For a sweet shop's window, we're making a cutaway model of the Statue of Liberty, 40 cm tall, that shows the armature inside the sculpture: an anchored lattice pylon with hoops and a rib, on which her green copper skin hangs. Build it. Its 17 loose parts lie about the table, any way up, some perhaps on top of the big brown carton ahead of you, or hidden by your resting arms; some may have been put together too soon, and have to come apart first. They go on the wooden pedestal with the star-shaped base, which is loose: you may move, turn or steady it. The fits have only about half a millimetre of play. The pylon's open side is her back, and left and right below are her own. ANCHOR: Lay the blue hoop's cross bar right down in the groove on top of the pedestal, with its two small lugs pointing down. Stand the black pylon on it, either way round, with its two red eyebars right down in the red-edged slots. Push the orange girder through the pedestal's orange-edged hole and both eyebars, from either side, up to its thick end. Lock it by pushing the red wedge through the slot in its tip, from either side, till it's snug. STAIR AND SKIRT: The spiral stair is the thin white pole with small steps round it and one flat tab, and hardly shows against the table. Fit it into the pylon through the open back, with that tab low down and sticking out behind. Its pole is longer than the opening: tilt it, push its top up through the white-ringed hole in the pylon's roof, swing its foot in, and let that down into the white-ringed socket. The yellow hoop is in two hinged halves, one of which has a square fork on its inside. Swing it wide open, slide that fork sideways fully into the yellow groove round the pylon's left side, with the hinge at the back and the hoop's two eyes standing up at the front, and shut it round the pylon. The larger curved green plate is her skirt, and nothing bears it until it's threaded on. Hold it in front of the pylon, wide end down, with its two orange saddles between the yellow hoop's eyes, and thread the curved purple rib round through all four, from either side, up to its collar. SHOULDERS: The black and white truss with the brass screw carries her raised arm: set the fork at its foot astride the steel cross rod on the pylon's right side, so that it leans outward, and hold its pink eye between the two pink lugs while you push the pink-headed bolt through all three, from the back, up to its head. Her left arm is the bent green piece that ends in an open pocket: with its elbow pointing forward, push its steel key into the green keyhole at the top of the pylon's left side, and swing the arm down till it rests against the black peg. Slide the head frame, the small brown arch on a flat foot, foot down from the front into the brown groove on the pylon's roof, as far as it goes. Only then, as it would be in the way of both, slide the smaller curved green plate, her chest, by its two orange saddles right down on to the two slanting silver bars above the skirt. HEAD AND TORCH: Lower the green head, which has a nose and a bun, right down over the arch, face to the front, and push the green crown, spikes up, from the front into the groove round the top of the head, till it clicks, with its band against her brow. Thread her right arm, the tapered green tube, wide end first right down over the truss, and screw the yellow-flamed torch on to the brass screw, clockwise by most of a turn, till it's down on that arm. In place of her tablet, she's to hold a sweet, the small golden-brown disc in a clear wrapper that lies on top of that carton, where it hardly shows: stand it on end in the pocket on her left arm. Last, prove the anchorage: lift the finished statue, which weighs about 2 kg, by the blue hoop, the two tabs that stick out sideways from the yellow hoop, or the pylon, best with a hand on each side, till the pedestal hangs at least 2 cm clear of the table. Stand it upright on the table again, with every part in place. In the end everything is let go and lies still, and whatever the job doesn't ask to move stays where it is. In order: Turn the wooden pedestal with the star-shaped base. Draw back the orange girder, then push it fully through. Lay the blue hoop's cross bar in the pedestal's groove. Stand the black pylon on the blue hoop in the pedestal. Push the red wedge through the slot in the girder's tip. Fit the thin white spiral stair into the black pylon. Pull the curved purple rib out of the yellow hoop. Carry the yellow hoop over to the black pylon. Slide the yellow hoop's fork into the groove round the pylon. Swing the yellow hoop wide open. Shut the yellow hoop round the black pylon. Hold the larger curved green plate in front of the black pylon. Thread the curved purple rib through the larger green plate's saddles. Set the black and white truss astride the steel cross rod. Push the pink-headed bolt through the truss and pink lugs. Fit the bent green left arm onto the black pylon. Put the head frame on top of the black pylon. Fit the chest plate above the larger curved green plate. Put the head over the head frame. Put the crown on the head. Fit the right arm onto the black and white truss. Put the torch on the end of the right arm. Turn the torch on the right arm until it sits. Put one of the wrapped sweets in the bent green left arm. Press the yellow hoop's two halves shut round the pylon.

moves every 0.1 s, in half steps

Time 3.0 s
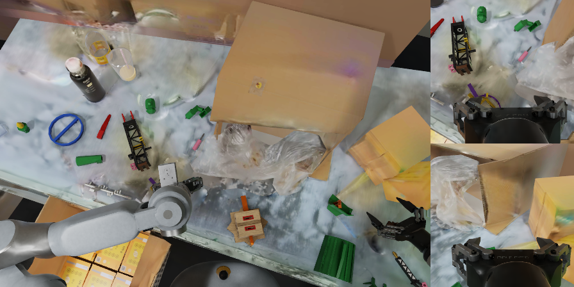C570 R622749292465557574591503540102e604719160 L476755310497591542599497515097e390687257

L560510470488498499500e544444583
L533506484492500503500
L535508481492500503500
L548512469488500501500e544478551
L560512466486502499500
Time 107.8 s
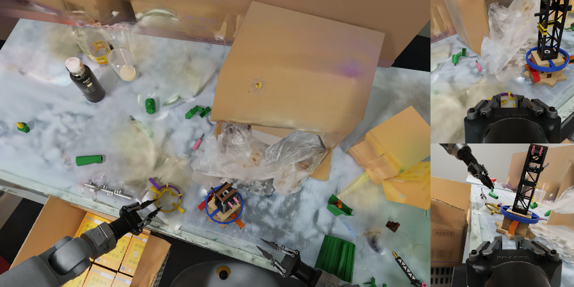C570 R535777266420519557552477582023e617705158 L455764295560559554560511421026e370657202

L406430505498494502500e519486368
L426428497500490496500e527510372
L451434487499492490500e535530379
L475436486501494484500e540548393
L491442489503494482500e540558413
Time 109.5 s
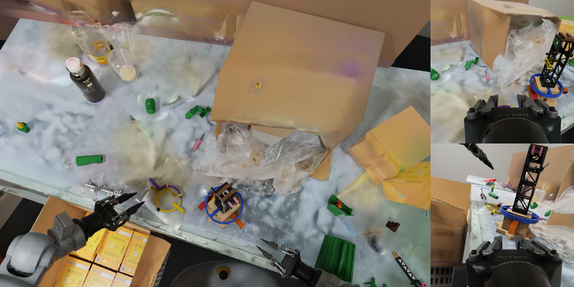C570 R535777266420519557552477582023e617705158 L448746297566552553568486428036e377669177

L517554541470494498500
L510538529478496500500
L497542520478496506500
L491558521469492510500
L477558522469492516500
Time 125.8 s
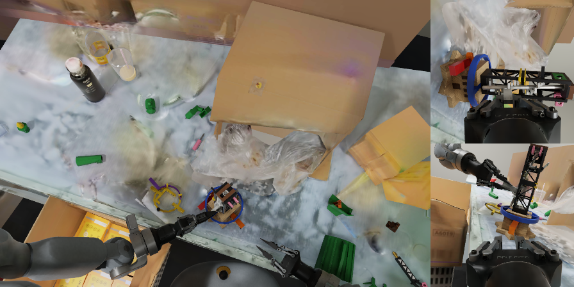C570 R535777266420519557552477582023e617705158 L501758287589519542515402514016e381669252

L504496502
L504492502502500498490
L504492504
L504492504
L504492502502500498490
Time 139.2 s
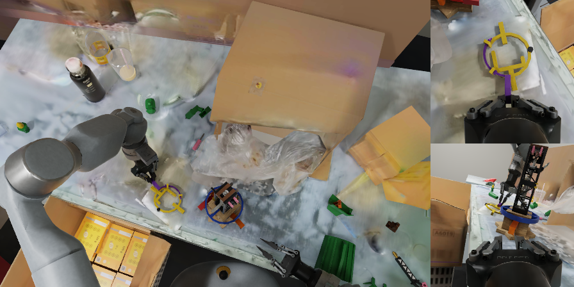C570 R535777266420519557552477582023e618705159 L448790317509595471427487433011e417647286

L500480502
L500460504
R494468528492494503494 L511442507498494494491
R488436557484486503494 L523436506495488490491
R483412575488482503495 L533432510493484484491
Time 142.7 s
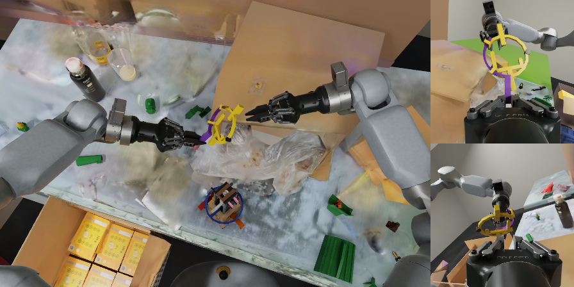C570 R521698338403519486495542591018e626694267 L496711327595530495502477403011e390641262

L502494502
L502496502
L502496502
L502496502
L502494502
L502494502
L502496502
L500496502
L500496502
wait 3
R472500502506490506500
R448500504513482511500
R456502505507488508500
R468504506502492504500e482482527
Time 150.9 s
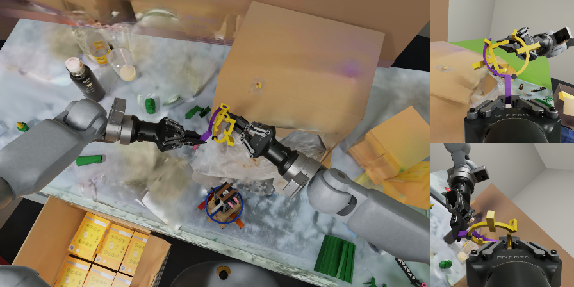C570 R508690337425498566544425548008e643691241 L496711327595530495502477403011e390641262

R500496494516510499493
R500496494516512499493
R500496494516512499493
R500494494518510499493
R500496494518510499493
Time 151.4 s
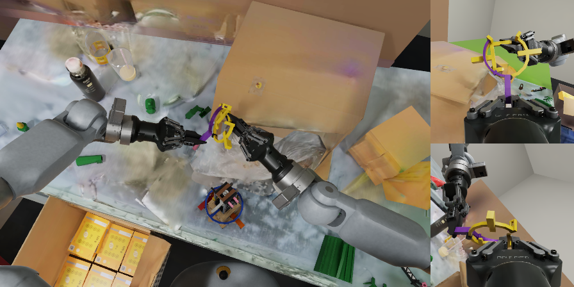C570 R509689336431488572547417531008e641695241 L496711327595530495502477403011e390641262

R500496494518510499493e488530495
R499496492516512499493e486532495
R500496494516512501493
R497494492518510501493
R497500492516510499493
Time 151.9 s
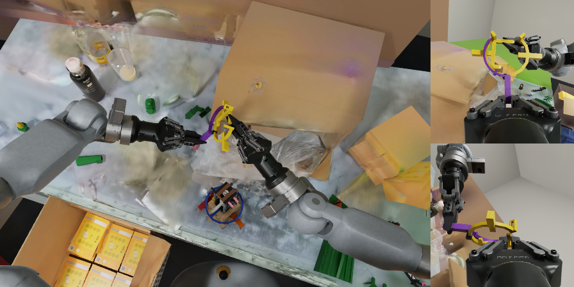C570 R509688334439477576547413511008e638701241 L496711327595530495502477403011e389641262

R498502494508506499493
R496500496
R500496500
R500496500
R500496500
R500494498
R498494498
R498496498
R498496498
R500496498
R500496498
R498496498
R498496498
R500496498
R500496498
R498496498
R498496498
R500496498
R500496498
R498496498
R498496498
R500496498
R500496498
R498496498
R498496498
R500496498 L472496498496496504491
R500496498 L441494494495490510491
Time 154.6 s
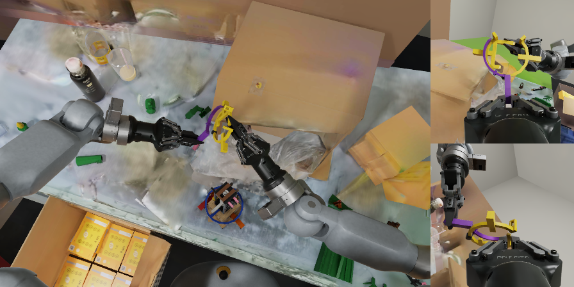C570 R509689334440475576547412509008e637702241 L492711327595532497505476403011e388641260

R498496498 L448494496499492508491
R498496498 L471522482495488512491
R500496498 L478550470489480521491
R500496498 L486538469493486515491
R498496498 L494538466493488513491
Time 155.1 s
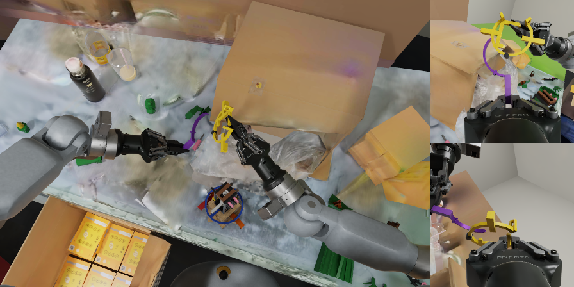C570 R509689334440475576547412509008e637702241 L484718323589545508522473406011e381639248

R498496498 L488554469491482519491
R500496498 L492544469491486515491
R500496498 L496540466493486515491
R498496498 L490554469491480521491
R498496498 L496544466491488515491
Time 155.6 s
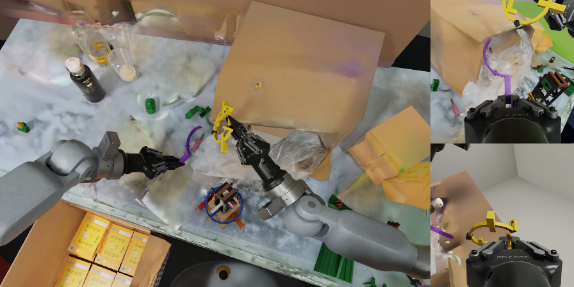C570 R509689334440475576547412509008e637702241 L480731317578559518541471414011e377640239

R500496498 L496540466493488515491
R500496498 L486554471491480521491
R498496498 L494542466491486513491
R498496498 L496540466493488513491
R500496498 L486554469491480521491
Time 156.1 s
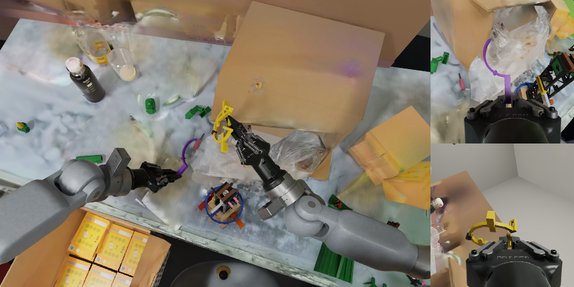C570 R509689334440475576547412509008e637702241 L476744311565572525559474423011e375641235

R500496498 L496542468491486515491
R498496498 L498542466493488515491
R498496498 L486558467491480521491
R500496498 L495546462491486515491e512482525
R500496498 L493544464491488515491e519478535
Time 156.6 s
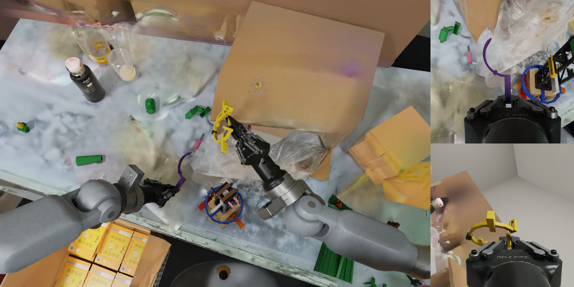C570 R509689334440475576547412509008e637702241 L473755304549582529573479435011e377640239

R498496498 L484554469491482521491
R498496498 L492544469491486515491
R500496498 L496544466491488515491
R500496498 L488554471491482521491
R498496498 L494544470493488515491
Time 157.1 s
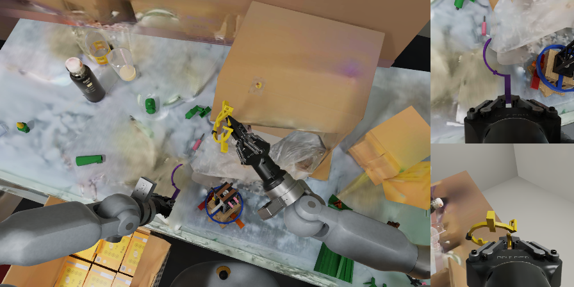C570 R509689334440475576547412509008e637702241 L469768298530591529585488449011e383639251

R498496498 L494542472493488515491
R500496498 L488550473491482519491
R500496498 L494544470493486515491
R498496498 L497538480495492508491
R498496498 L497536486496494506491
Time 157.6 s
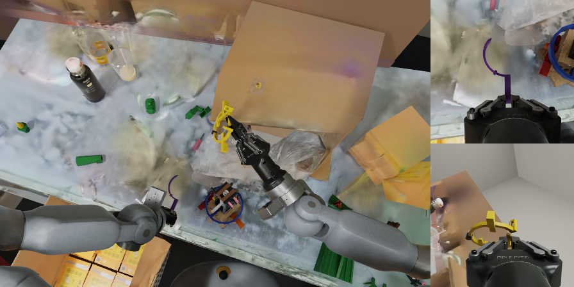C570 R509689334440475576547412509008e637702241 L467779292515595526592496461011e390643262

R500496498 L496532494498494506491
R500496498 L498526494498496504491
R498496498 L500520498
R498496498 L498516498498498502491
R500496498 L498514498498498504491
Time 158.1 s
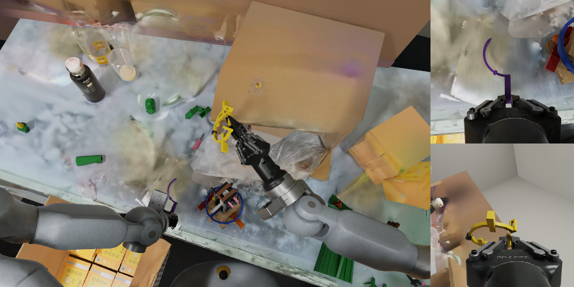C570 R509689334440475576547412509008e637702241 L466785290511596525593498464011e393647267

R500496498 L500514498
R498496498 L500514496500498502491
R498496498 L498512498498496502491
R500496498 L500506500
R500496498
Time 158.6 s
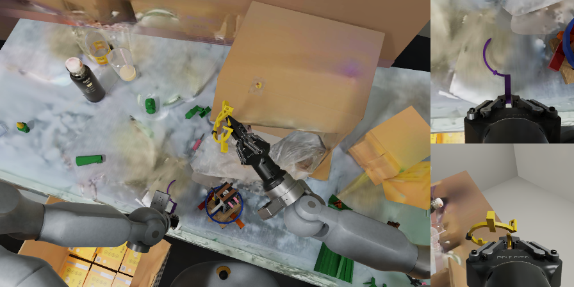C570 R509689334440475576547412509008e637702241 L465788290510597524594499466011e394649269

R498496498
R498496498
R500496498
R500496498
R498496498
R498496498
R500496498
R500496498
R498496498
R498496498
R500496498
R500496498
R498496498
R498496498
R500496498
R500496498
R498496498
R498496498
R500496498
R500496498
R498496498
R498496498
R500496498
R500496498 L500504500
R498496498 L500508500
R498496498 L500510500
R500496498 L502508502
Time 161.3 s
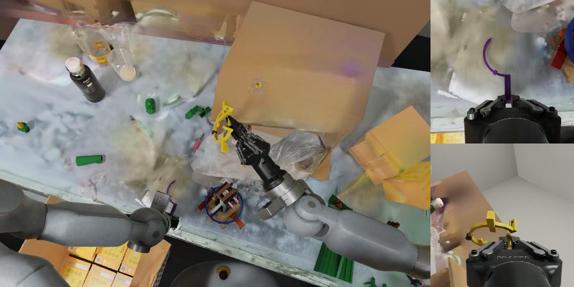C570 R509689334440475576547412509008e637702241 L465789290509597524594500466011e395650270

R500496498 L502508502
R498496498 L502510502
R498496498 L502506500
R500496498
R500496498 L500500500
R498496498
R498496498
R500496498
R500496498 L500500500500500500514
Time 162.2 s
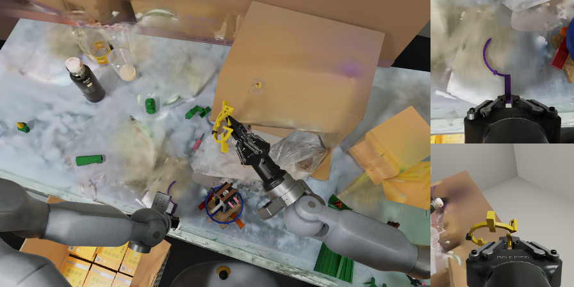C570 R509689334440475576547412509008e637702241 L465791290509597524594500465011e395651271

R498496498 L500500500500500500512
R498496498 L500500500500500500509
R500496498
R500496498
R498496498
R498496498
R500496498
R500496498
R498496498
R498496498
R500496498
R500496498
R498496498
R498496498
R500496498
R500496498
R498496498
R498496498
R500496498
R500496498
R498496498
R498496498
R500496498
R500496498
R498496498
R498496498
R500496498
R500496498
R498496498
R498496498
R500496498
R500498500 L497472492
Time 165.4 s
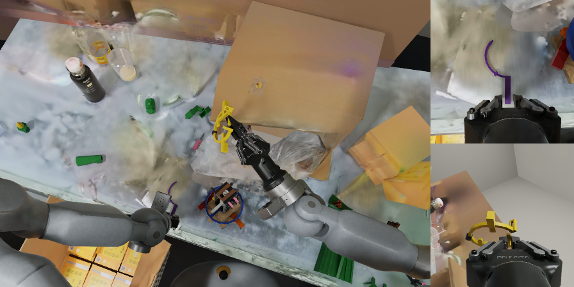C570 R509689334440475576547412509008e637702241 L465790290509597524594500465020e395649269

L495442486
R500500500 L497426484502504500500
L506430496510516495500
L513432507516528493500
L513440511515530491509
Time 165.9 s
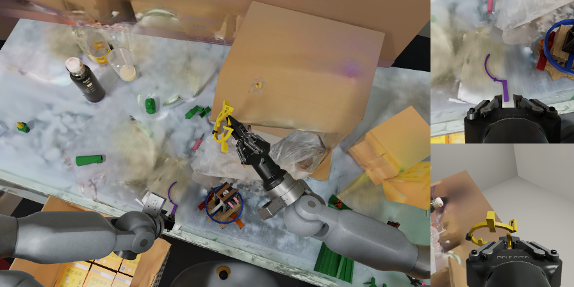C570 R509689334440475576547412509008e637702241 L466773290516594530588500453022e387640257

L513444513515530491509
L509448515518530493507
L511448515517530491500
L513448515515530491500
L511448517518528493500
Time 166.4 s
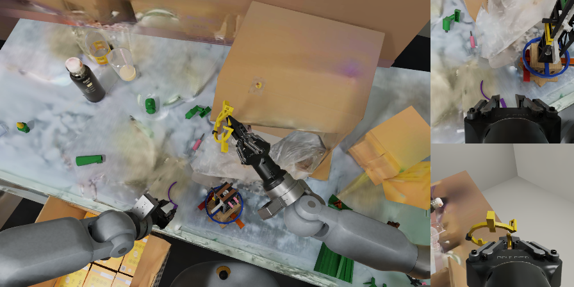C570 R509689334440475576547412509008e638702241 L470760294534587537571502429030e379636240

L511448519518528493500
L511450517517530491500
R495504486494486504493 L510448521517530491500
R492508472488474507493 L508448522517528491500e493488454
R500510474486472505493 L508446524520528493500
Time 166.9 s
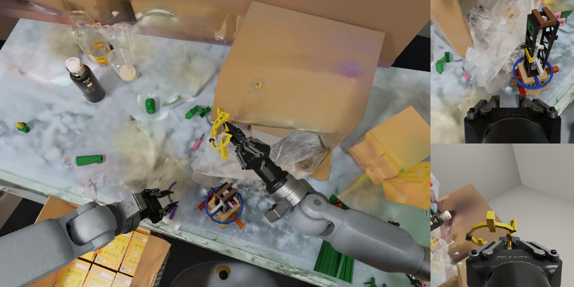C570 R507690329431477569549415520008e640699239 L473746297551577537548510413030e375634226

R502508476486472507493 L506450524518528493500
R502508476486472507493 L508448524518530493500
R500510476486472507493 L506448526518530493500e494504476
R500508478488472507493 L506448524518528493500e492512478
R500510478488472505493 L508448528519528491500
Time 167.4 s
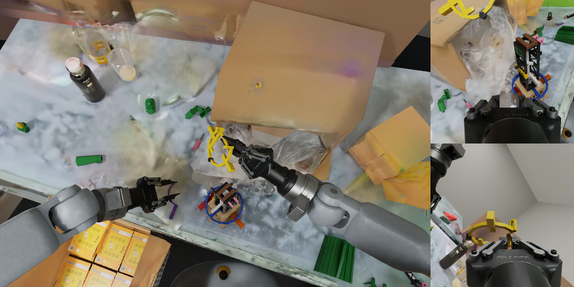C570 R505692321416479550546423544008e644693236 L477733301567568531523521405030e374633221

R502510478486472505493e504498494 L508446526519530491500
R500510476486472507493e500504496 L506448526519528491500
R500510478487474509493 L508448526520528493500e497514508
R498512478486472507493 L508450524518530493500e501506518
R498510476486472507493 L508446526519530491500
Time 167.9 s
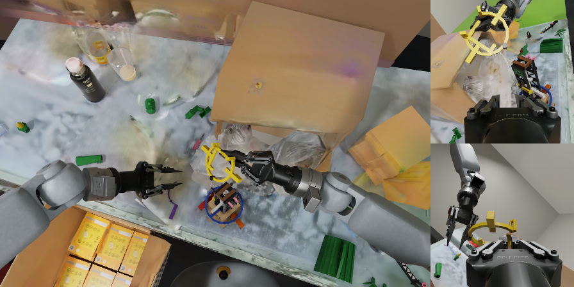C570 R504694313407477528536433565008e644693237 L480720305580557520498535407030e374634223

R498508478486472507493 L506450528520528493500
R499506490492484505493 L503472518510516497500
R500506494494486504493e488520505 L503474516510514497500
R497506484492482505493e486524505 L507468512512518493500
R499506488492484505493 L505466518512518495500
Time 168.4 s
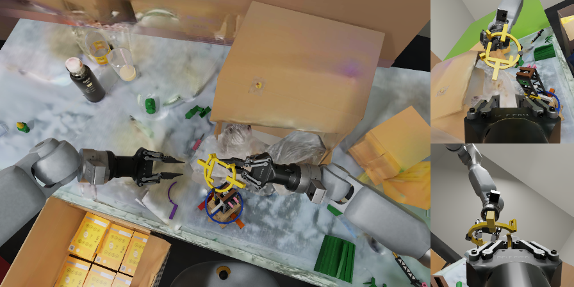C570 R504696307404474512525441576008e641696239 L482711308585551510483546413030e377631230

R502502496496492502493 L501482512506510498500
L501484510506508498500e499510508
Re495516492 L502484506506508498500e496516506
Re493520488 L505480510506508498500
L505484508506508498500
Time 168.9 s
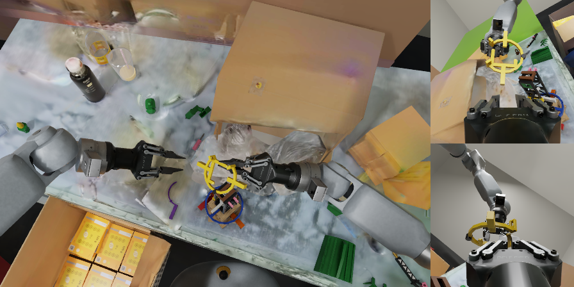C570 R504696307404474510524441577008e640699239 L482707310587549505477550417030e377632233

L503488508504506498500e496514506
L502488506504506498500e494520504
L503486508506506498500
Re493520488 L503486508506506498500
Re491524487 L500492504
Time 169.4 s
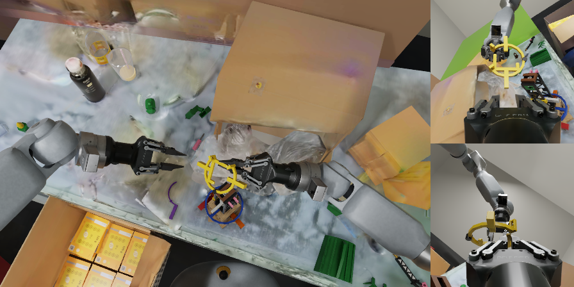C570 R504696307404474510524441577008e640700238 L483705311588547502473553420030e377634235

L500496502e494516498
L502496502e494516496
hold
hold
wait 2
L526504496
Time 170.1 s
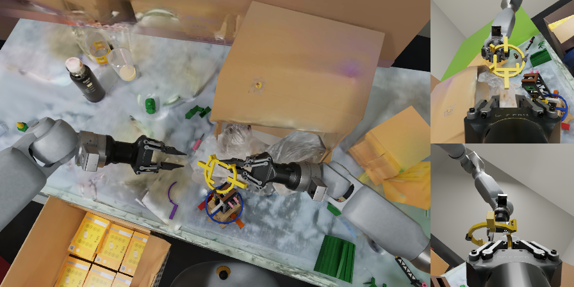C570 R504696307404474510524441577008e639702237 L484705311588547502473554420030e377635235

L545508491
L549506484502502498500
L539508489e501512512
L533510492e501514512
L530506494
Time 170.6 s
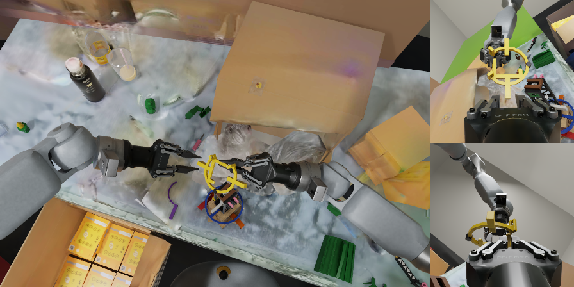C570 R504696307404474510524441577008e639702237 L493707310589546503474555421030e378636239

L520504497
L516506497
L516506499
L518506499
L516506499e500512506
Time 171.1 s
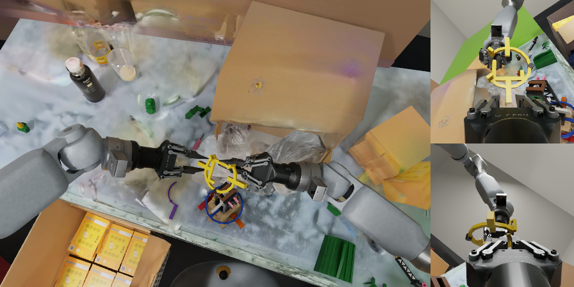C570 R504696307404474510524441577008e639702237 L497709310589546503474555421030e379635242

L514506497e498514504
L512504497
L508500499502500500471
L504500498502500500471
L502498498500500500481
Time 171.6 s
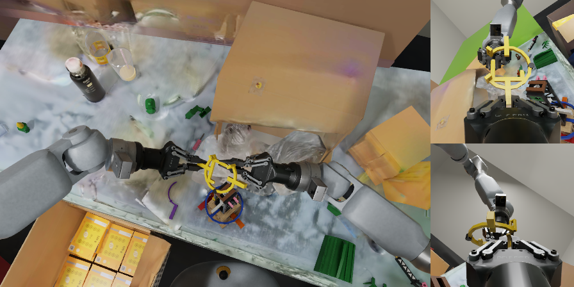C570 R504696307404474510524441577008e639702237 L498710309588547503474555421010e379637243

L502498500500500500492
L502498500500500500492
L502496500500500500492
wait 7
R500502500500500500514
R500502500500500500510
R500502500500500500507
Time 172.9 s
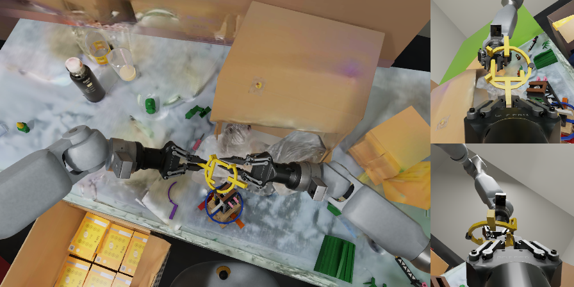C570 R504696307404474510524441577016e639702237 L499709309588547503474555421010e379637242

R498500498
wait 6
R530508496
R558516494
R552518498
R545504491e513494461
